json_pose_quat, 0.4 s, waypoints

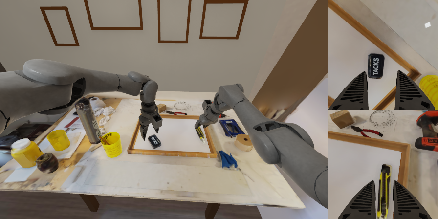R 757 -227 69, 47 10 -88, 16 -99 -3, 49. L 642 104 107, 14 3 -99, -59 81 -6, 81. Base. Camera 55 26 661, 84 -1 -54, -1 -100 0
{"right": {"position": [0.757, -0.227, 0.069], "rotation": [0.032, -0.966, -0.074, -0.244], "gripper": 0.049}, "left": {"position": [0.642, 0.104, 0.107], "rotation": [0.073, -0.310, 0.948, -0.009], "gripper": 0.081}, "base": [0.000, 0.000, 0.000]}

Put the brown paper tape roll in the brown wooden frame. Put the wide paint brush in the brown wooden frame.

{"right": {"position": [0.728, -0.276, 0.085], "rotation": [0.071, -0.959, -0.164, -0.222], "gripper": 0.061}, "left": {"position": [0.622, 0.196, 0.159], "rotation": [0.015, -0.511, 0.858, -0.050], "gripper": 0.068}}
